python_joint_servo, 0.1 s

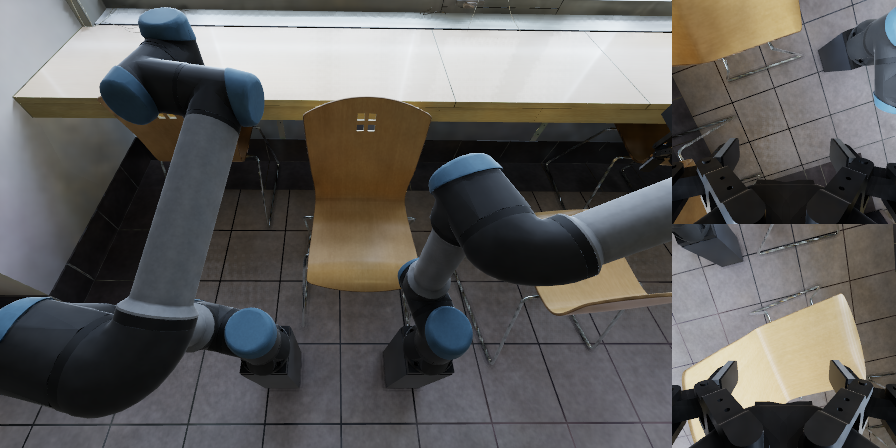R joints -256 -93 68 -66 -90 -153, 235 -645 202, 1 -1 -100, 97 -23 1, 85. L joints -192 -109 86 -67 -90 97, 340 316 168, 0 0 -100, -94 34 0, 84. Camera -192 48 684, 55 -1 -83, 0 -100 1
right.servo_j([-4.475, -1.621, 1.191, -1.157, -1.565, -2.669])
right.gripper.move(0.085)
left.servo_j([-3.353, -1.910, 1.507, -1.165, -1.568, 1.701])
left.gripper.move(0.084)

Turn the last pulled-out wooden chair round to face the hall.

right.servo_j([-4.591, -1.518, 1.110, -1.168, -1.554, -2.713])
left.gripper.move(0.085)
